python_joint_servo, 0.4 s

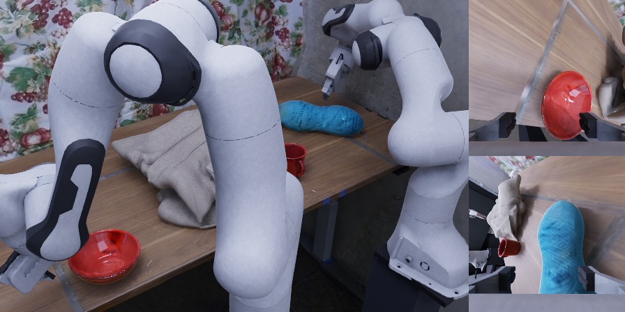R joints -24 59 -15 -60 40 83 -31, 617 -524 134, -13 66 -74, 50 -61 -62, 78. L joints 37 11 2 -142 -40 139 97, 372 495 115, 19 -39 -90, 32 -85 43, 78. Camera -455 628 856, 69 -49 -54, -58 -82 0
right.servo_j([-0.423, 1.022, -0.265, -1.043, 0.703, 1.446, -0.549])
right.gripper.move(0.078)
left.servo_j([0.652, 0.192, 0.033, -2.471, -0.696, 2.427, 1.688])
left.gripper.move(0.078)

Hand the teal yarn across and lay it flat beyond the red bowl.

right.servo_j([-0.467, 1.126, -0.233, -0.893, 0.717, 1.379, -0.549])
left.servo_j([0.654, 0.114, 0.059, -2.499, -0.617, 2.362, 1.612])
